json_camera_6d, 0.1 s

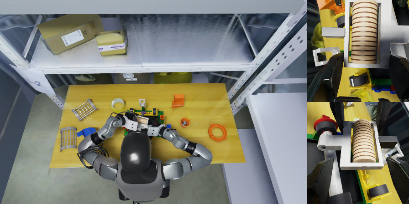R -33 124 988, -76 -29 57, 23 -96 -18, 64. L -101 103 1004, 61 0 79, -23 96 18, 53. Camera 1116, 2 -46 -89
{"right": {"position": [-0.033, 0.124, 0.988], "rotation": [-0.602, 0.003, -0.799, 0.233, -0.956, -0.179], "gripper": 0.064}, "left": {"position": [-0.101, 0.103, 1.004], "rotation": [0.754, 0.292, -0.588, -0.232, 0.956, 0.177], "gripper": 0.053}}

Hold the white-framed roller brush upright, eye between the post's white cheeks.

{"right": {"position": [-0.037, 0.121, 0.995], "rotation": [-0.608, 0.001, -0.794, 0.235, -0.955, -0.182], "gripper": 0.065}, "left": {"position": [-0.101, 0.103, 1.004], "rotation": [0.755, 0.293, -0.587, -0.232, 0.956, 0.178], "gripper": 0.011}}
